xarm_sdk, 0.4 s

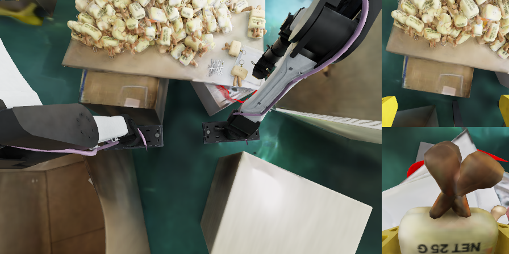R 278 -364 76, -1 1 -100, -77 63 1, 72. L 279 233 439, 45 2 -89, 2 -100 -1, 94. Camera -65 -4 736, 15 -4 -99, -7 -100 3
right.set_servo_cartesian([277.9, -363.7, 76.3, 179.3, 0.3, -129.2])
right.set_gripper_position(646)
left.set_servo_cartesian([279.3, 233.1, 438.9, -179.3, -26.8, 1.0])
left.set_gripper_position(849)

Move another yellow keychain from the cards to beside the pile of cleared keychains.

right.set_servo_cartesian([333.0, -341.3, 78.3, 179.5, 0.4, -118.7])
right.set_gripper_position(608)
left.set_servo_cartesian([279.3, 233.1, 439.0, -179.4, -26.8, 1.0])
left.set_gripper_position(850)
